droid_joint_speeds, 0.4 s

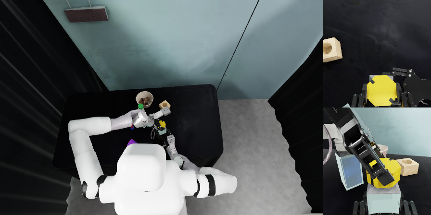R joints 10 39 -67 -94 29 -26 -36, 415 -62 53, 92 38 -11, 38 -92 0, 56. L joints -91 24 107 -98 -91 40 11, 427 -56 117, 25 -46 -85, -90 -43 -2, 56. Camera -96 -48 1296, 49 -1 -87, -1 -100 1

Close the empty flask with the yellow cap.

[0.14, 0.21, -0.04, 0.07, 0.22, -0.14, 0.57, 0.79, -0.21, -0.10, 0.25, 0.33, 0.84, -0.31, -1.24, 0.79]
